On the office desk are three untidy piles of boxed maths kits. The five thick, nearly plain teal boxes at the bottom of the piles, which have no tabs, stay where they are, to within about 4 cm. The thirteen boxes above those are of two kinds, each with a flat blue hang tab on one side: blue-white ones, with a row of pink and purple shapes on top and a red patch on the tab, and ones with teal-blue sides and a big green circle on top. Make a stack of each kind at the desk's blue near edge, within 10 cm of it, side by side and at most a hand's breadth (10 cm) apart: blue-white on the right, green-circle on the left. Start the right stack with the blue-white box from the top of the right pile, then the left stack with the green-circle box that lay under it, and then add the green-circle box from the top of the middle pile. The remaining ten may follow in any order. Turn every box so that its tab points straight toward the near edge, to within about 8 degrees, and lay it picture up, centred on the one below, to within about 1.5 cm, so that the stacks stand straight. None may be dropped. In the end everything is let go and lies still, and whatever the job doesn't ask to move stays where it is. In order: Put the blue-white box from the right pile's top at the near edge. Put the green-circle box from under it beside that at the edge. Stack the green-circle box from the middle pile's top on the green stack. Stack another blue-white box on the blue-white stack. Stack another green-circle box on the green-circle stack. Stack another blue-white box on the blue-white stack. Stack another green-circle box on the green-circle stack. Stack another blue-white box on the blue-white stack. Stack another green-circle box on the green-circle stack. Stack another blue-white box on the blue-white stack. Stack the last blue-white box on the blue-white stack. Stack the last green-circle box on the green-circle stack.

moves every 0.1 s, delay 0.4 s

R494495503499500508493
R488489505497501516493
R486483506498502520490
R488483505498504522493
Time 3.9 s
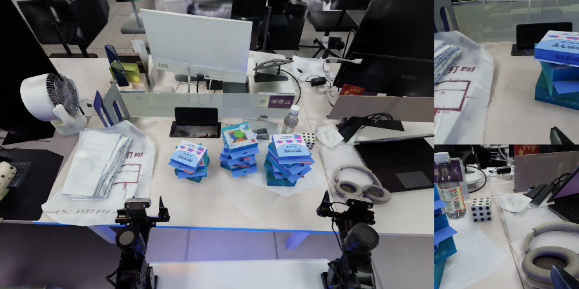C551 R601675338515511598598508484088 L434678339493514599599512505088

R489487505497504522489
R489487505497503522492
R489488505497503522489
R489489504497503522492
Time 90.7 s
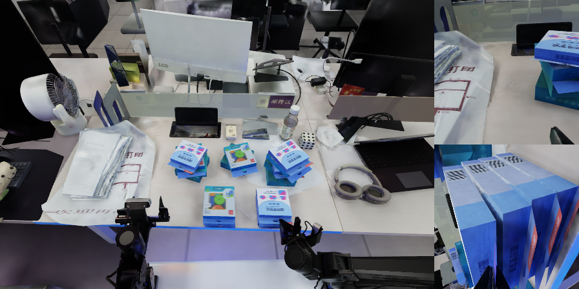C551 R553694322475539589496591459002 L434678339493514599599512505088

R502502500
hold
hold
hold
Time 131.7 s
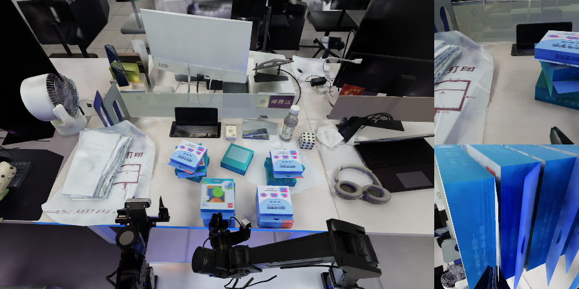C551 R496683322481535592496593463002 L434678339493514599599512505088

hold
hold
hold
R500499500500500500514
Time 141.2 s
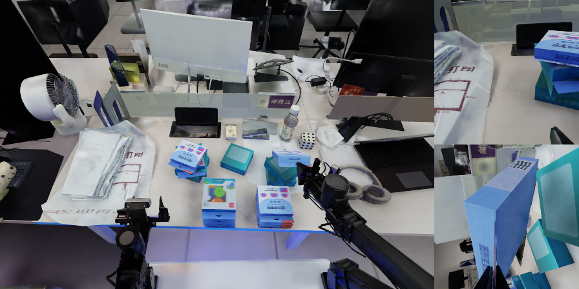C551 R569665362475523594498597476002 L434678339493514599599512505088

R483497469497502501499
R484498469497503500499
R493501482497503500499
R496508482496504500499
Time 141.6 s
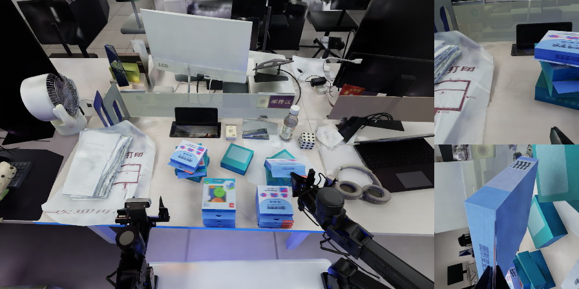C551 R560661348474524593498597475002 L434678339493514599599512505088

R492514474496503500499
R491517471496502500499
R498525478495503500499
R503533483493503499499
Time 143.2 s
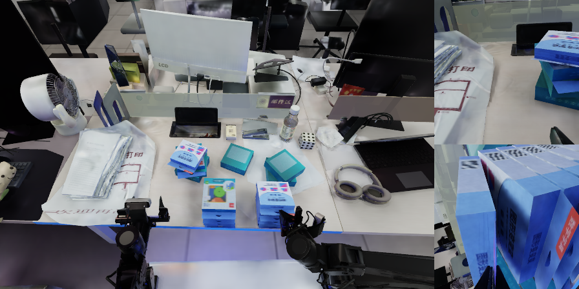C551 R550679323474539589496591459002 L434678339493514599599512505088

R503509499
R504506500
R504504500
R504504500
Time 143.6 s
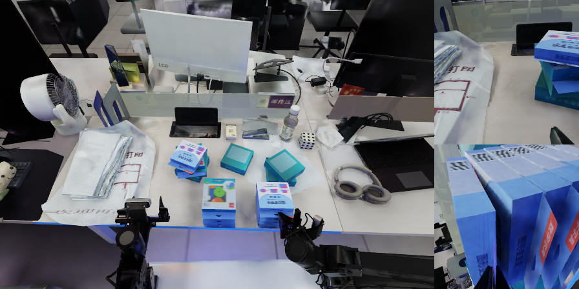C551 R550682323474539588496591458002 L434678339493514599599512505088

R504504500
R504504500
R503502500
R503501500
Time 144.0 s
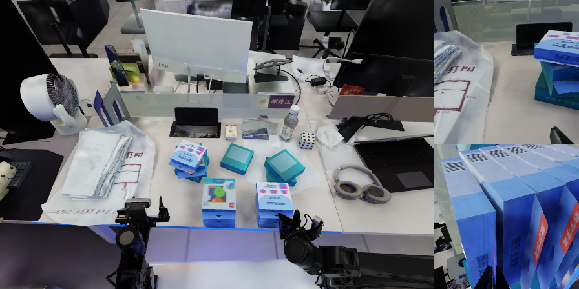C551 R550683323474539588496591458002 L434678339493514599599512505088

R502501500
hold
hold
hold
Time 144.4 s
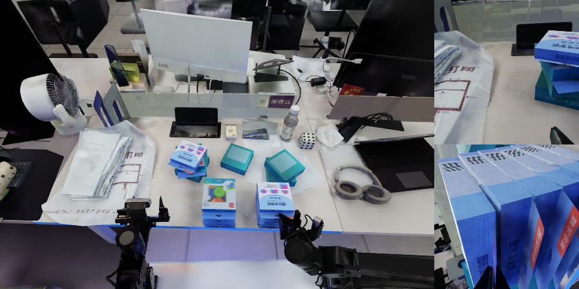C551 R550684323475539588496591459002 L434678339493514599599512505088

R500501500499500500514 L503498505497500493494
R500500499499500500508 L507496510494500486494
R500500498499500500505 L508491513494500481490
R500499498 L507489513495499480493
R502494489500500500505 L508492512494499480491
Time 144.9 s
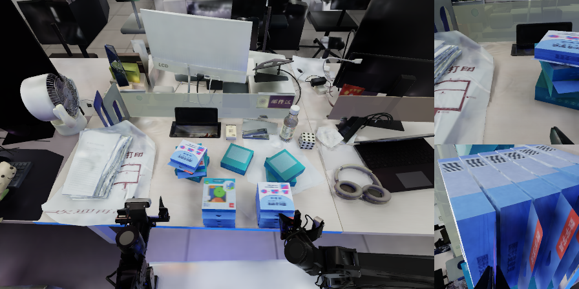C551 R551684323475539589497591459003 L435679339493516598599511505087

R504491481500500500505 L509493512493500480493
R506484483 L509494511493500479490
R508479488 L509496510493500479493
R512477497 L508499509492500479491
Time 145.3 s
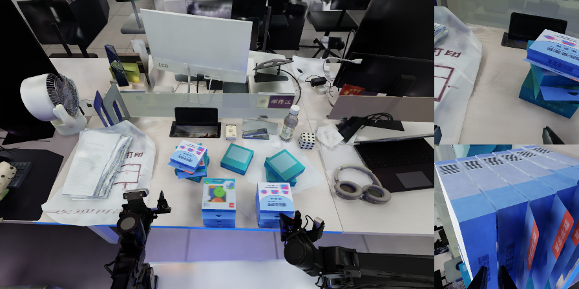C551 R551684322476540588497591458010 L437678343497526597600493505077

R517478504500502499500 L508500508491501480493
R521482510501502497500 L508500507491501480490
R522486512501502496500 L508500507492501480493
R522490511500501495500 L507501507492500480491
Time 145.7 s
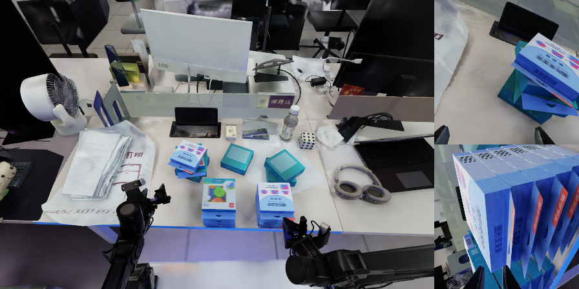C551 R551678316474540588497591458014 L440676348504534594595468507065

R520490511499500496500 L508501506491500479494
R520490512499499496500 L508500506492501479490
R518490512499499496500 L508500506492501480493
R517489511500498495500 L509500507492501480490
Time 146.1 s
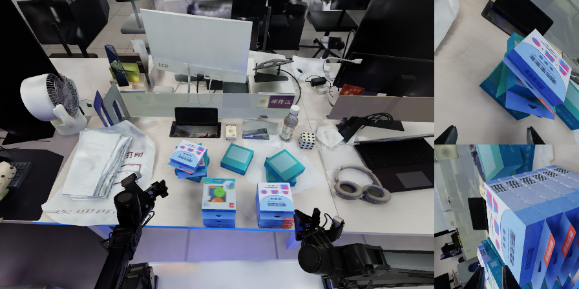C551 R561670320480538590496592460014 L442677352515542589582444513051

R516488511501498496500 L509499508492501480493
R516488512501497497500 L510500510492501480490
R515487513501496497500 L510498511492501480493
R505490507501495498500 L507497507496500487500
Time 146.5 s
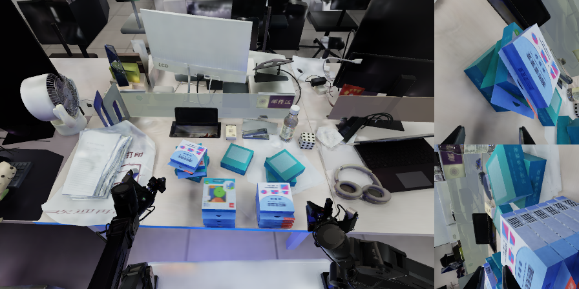C551 R570666325486539591498592460014 L444678354526546585565427520040

R502490506502494499500 L507497507496500488494
R507490508501496500500 L508499509496501488494
R507488508502496500500 L509499509496501487500
R499490505502495500500 L506497505498501492500
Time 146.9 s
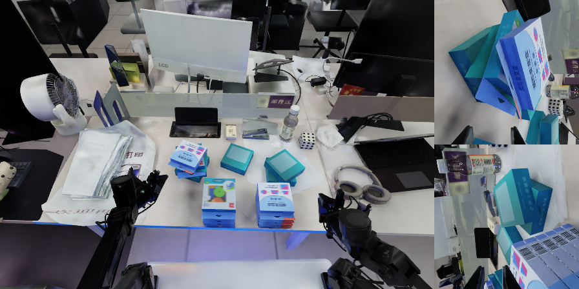C551 R579663330491540591500592460014 L447679358538548580547416528029

R498491505502495500500 L505496505499501493493
R501491505502497500500 L506497506498501493493
R502491505503497500500 L506498506498501493500
R501491505503497500500 L506498505498501494500
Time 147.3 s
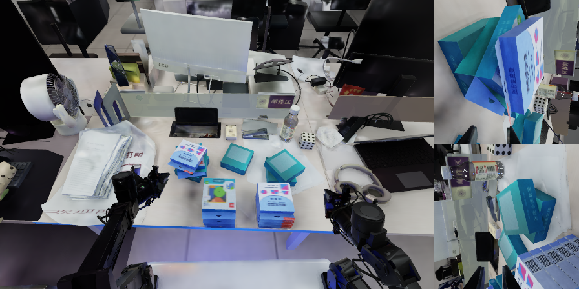C551 R584661332491540591502591460014 L449680361543546577534412533023

R501491505502497500500 L506498504498501494500
R500491505502496500500 L505498504499501494500
R500491505503496501500 L505498504499501495500
R497492503503496501500 L504497503500501496500
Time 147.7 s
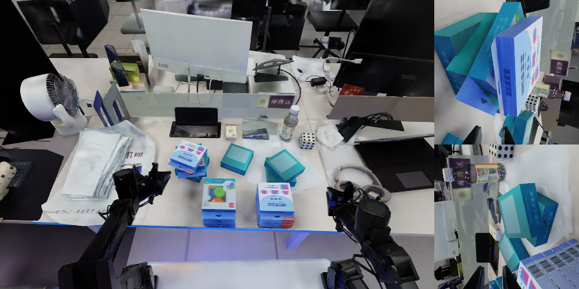C551 R586660334492540591503591460014 L451680363547545576528411536016

R495492502503497500500 L503497501
R495493501502497500500 L502497500
R497493502 L502498500
R497494501 L502499499
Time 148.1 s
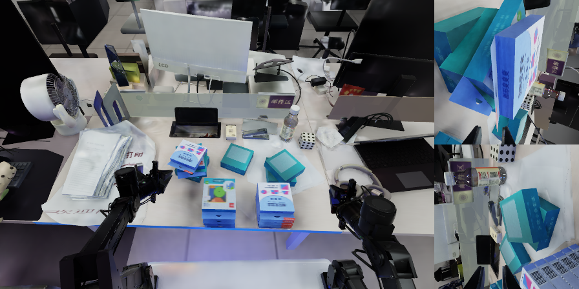C551 R588660335492541591503591459014 L452680364549544575523410538016

R497495501502498501500 L502499499
R497495501
R498496501
R499498500
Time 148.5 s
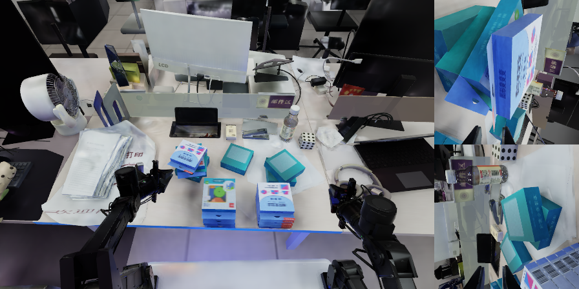C551 R588659335491540591503591460014 L453680365550543575521410538016

hold
hold
hold
hold
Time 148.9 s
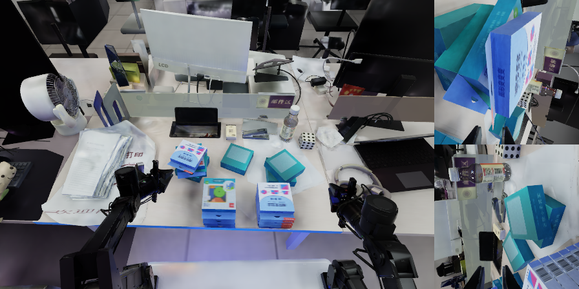C551 R587658336490539592503592461014 L453679365551543575521410537016

L503504506
L506508513
L506510517500498501500
L505508519501497501500
L506506520
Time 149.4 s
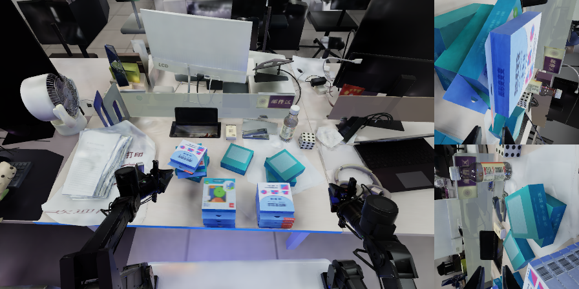C551 R587658336489539592503592461014 L453680365551542575521410537016

L507506520
L506504518501498501495
L504502515501498501495
L501500510500499501486
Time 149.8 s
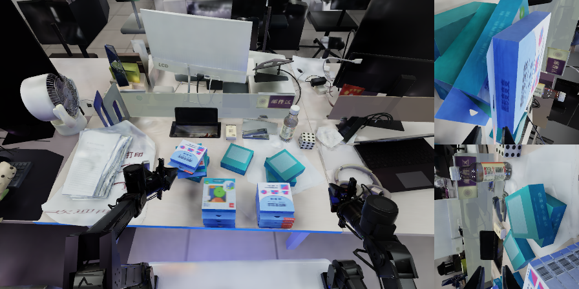C551 R587658335489539592503592461014 L457684370552543574521410538016

L499499506500499501488
L498499503
L498501502
L498490501
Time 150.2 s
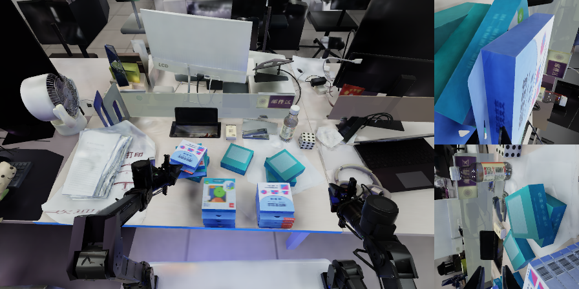C551 R587658335489539592503592461014 L460685375551543574521410537007

L497480500
L498463500505499498499
L498454500508499496499
L497448493511496495499
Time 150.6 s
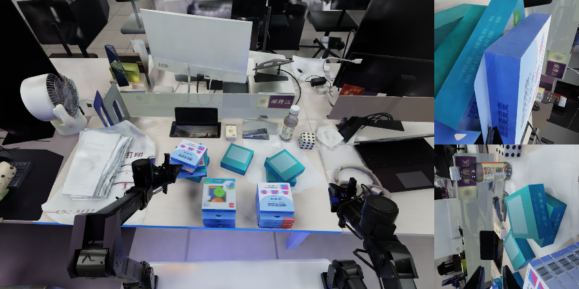C551 R587658335489539592503592461014 L460685376551543574521410537002

L494448485512492495499
L495469489507493496499
L497490498502496498499
L498502501
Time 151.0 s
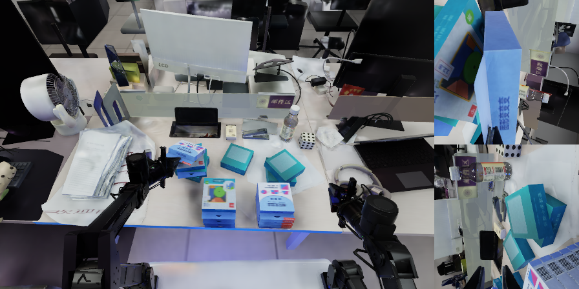C551 R587658335489539592503592461014 L459670376551536578518407531002

L498501501
hold
hold
hold
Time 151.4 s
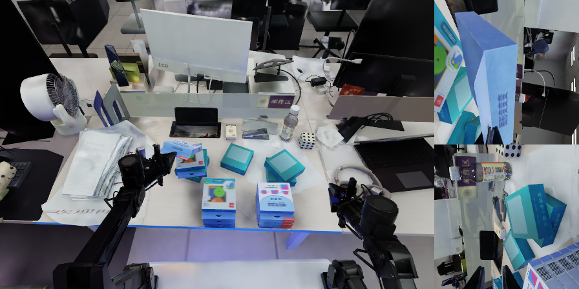C551 R587658335489539592503592461014 L458659373547527584513404524002

hold
hold
hold
L514498494
L528497488500498500499
